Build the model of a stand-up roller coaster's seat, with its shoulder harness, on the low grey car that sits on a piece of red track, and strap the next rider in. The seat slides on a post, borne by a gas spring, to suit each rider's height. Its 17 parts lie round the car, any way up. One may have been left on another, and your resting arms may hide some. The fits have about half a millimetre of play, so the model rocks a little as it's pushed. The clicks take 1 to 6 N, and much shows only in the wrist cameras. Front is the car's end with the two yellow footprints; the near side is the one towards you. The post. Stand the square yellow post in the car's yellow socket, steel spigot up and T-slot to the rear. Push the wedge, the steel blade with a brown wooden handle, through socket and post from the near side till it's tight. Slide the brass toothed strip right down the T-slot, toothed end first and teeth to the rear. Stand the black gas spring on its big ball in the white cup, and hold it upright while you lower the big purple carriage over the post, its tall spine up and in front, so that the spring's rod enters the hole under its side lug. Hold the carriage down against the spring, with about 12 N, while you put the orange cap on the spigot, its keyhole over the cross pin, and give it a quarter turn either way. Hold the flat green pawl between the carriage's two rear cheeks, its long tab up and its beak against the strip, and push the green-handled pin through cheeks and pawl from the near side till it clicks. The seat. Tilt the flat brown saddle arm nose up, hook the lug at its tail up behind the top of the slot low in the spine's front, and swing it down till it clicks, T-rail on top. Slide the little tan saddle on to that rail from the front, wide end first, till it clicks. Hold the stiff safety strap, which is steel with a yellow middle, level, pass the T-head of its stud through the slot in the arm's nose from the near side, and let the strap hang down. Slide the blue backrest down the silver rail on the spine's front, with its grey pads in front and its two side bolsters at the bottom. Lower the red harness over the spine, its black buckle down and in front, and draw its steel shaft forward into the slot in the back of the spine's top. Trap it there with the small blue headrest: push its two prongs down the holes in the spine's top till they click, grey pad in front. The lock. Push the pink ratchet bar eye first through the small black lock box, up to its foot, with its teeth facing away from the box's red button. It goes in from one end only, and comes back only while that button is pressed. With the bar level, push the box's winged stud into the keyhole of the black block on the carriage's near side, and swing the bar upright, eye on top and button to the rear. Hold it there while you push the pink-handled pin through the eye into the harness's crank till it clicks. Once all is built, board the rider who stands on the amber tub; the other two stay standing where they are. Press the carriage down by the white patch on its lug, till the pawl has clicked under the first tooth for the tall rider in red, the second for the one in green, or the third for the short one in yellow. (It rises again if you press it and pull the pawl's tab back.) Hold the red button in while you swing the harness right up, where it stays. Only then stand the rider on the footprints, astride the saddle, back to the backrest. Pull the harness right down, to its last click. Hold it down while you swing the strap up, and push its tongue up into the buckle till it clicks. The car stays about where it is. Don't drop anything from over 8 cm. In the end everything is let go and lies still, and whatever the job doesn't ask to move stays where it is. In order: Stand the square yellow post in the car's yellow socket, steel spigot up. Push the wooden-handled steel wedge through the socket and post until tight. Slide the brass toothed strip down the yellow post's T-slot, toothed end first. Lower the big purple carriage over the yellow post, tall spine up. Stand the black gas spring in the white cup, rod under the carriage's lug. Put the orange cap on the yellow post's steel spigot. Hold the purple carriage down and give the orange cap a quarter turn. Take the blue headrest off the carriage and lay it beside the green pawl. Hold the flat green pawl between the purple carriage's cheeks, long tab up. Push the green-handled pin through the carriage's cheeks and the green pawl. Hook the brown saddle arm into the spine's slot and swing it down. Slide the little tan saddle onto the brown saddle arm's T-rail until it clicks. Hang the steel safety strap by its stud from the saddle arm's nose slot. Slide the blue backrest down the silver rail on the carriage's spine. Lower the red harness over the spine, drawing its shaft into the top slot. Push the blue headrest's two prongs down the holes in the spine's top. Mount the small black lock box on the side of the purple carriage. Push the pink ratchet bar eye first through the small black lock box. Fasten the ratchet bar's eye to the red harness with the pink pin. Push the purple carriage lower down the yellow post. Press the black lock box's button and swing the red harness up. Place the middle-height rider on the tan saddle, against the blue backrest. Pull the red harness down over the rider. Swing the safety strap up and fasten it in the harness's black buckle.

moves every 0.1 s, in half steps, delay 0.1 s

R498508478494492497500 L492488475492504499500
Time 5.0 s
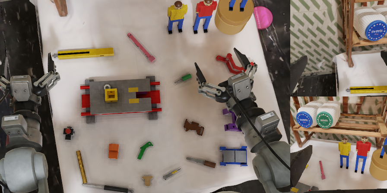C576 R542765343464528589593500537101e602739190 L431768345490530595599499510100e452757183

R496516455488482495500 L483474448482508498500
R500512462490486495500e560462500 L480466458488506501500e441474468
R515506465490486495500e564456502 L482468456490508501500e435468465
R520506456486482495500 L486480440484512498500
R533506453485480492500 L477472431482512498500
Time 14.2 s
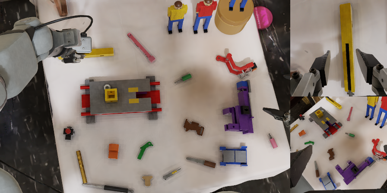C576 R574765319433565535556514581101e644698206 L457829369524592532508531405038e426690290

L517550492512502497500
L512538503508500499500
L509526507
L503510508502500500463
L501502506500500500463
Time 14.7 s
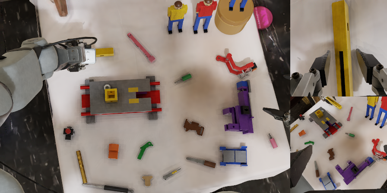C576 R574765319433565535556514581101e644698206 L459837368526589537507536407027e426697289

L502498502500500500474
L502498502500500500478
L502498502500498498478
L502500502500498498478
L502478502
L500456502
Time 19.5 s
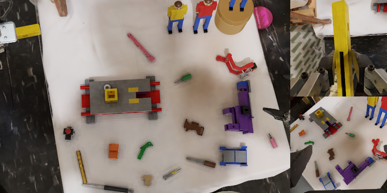C576 R574765319433565535556514581101e644698206 L416754344509592538524535409024e403626246

L397502363496472496490e479472389
L426512356497472488490e479480385
L454520355498470482490e481492386
L486528360500472478490e481502388
L519532371501474474490e483514392
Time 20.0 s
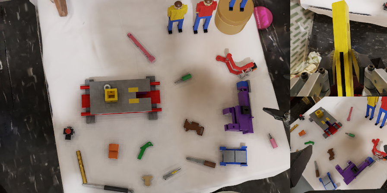C576 R574765319433565535556514581101e644698206 L398757310510592538549529418024e397623220

L547534386501476470490e484524400
L570532404503478468490e485530408
L588528422503482468490e486536418
L601522438503486466490e487540430
L605514452505488466490e488540441
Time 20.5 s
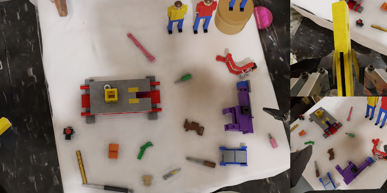C576 R574765319433565535556514581101e644698206 L415766287527586543569514429024e393630198

L600508464505490470490e491538451
L593502475505492474490e492534461
L580496484504494478490e493528471
L559494490504498484490e496522480
L537496496503498490490e497514488
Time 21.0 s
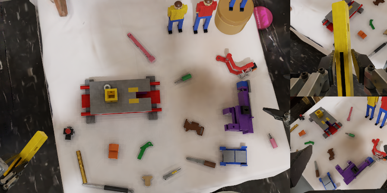C576 R574765319433565535556514581101e644698206 L436767280541578547575501434024e391637189

L514496499e498506496
L506498501
hold
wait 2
R489528507500512502500 L512500503506510505490
R479554514500522504500 L520504504511520509490
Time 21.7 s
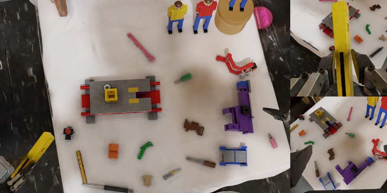C576 R575767320435565538559513579101e644700205 L438767280542577548574502433024e391639188

R474542503498514504500 L518502504509514507490
R465536505500514504500 L518504506509512507490
R459544512500522504500 L521506508511518509490
R447552503497524506500 L525506509511520509490
R441548504498522504500e484534498 L523504512511520511490
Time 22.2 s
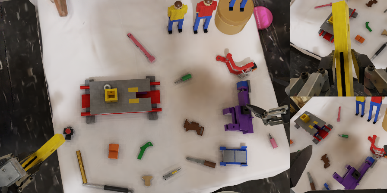C576 R567779323441564549573516566101e640707203 L442768282543576549562515423024e389643189

R437546504500522502500e484538502 L521504514511520511490
R436546502500520500500 L521504516513520509490
R432542501505512494500 L519506516513520511490
R431540503509506487500 L516506518511520511490
R429538503512502485500 L514504519511520511490
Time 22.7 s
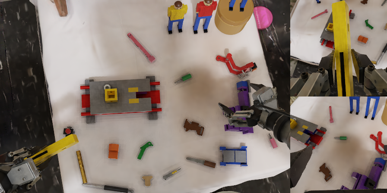C576 R554791325454565561584508554101e635718204 L448769286544575549544529415024e386650189

R426538501513496487500e485546533 L512504519513520511490
R427538503517492488500e488542537 L510506521513520511490
R434540501517490488500 L510506519511520511490
R432538499515490487500 L508506521511520511490
R432536501517492488500 L508506523513520511490
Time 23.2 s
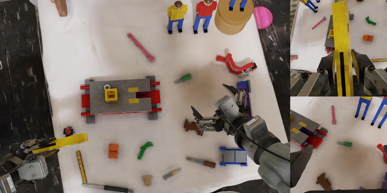C576 R538801327459561568580488559101e629730210 L452770290546574548524542412024e384659190

R432534501519492490500 L508504523513518511490
R430536499519492490500 L510504523513518511490
R430536499521492492500 L510504523513520511490
R430532497521492494500 L508504525511520509490
R432534495521494494500 L505502527513520509490
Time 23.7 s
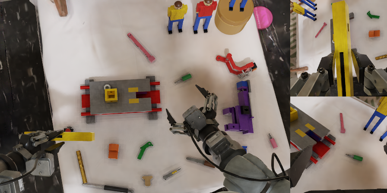C576 R522808327460551576574470559101e619741214 L455772295548574547503553415024e382670190

R428530497523494494500 L505502529515520510490
R428530495521492494500 L506502525513518509490
R428526495521492492500 L505502527513518509490
R426520495523494492500 L505502527515520510490
R427518491523494494500 L505502527515518510490
